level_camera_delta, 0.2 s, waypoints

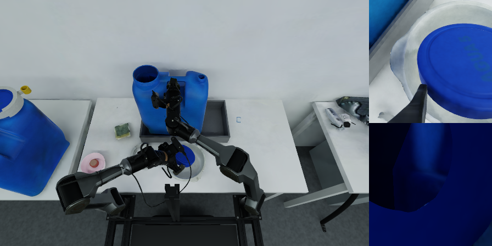R -36 630 583, -2 2 100, 0 -100 2, 16. L -20 856 315, 42 85 31, 58 1 -82, 98. Camera 996, 2 86 51, 100 -2 0

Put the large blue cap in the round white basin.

R500500500500500500485 L512541501499503503481
